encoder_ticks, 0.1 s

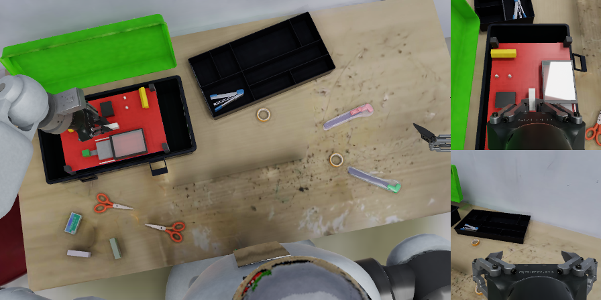R joints -108 65 84 113 15 -26 -66, 304 -453 255, 76 33 -57, 39 -92 -1, 102. L joints 25 -32 29 -84 -6 18 68, 456 255 115, 0 -38 -92, -100 -2 1, 11. Camera 95 49 1343, 20 -4 -98, -21 -98 0
822,2786,3005,3333,2216,1752,1301,102,2334,1685,2381,1096,1980,2253,2827,11

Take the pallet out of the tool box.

822,2786,3005,3333,2216,1752,1301,102,2317,1716,2367,1028,1968,2286,2851,0
